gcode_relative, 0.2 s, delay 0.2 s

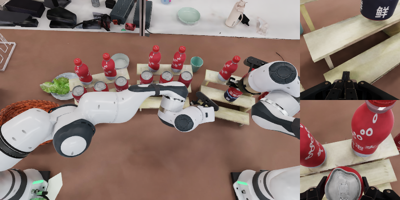R 425 -452 219, 40 -19 -90, -41 -91 0, 67. L 384 -325 72, 50 -51 -70, -71 -70 0, 0. Camera -4 12 938, 44 -5 -90, 0 -100 5

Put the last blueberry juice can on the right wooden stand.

T1 G91 G1 X0.5 Y0.0 Z-4.3 A0.0 B0.0 C0.0 S26.8
T2 G91 G1 X0.1 Y-0.3 Z-1.2
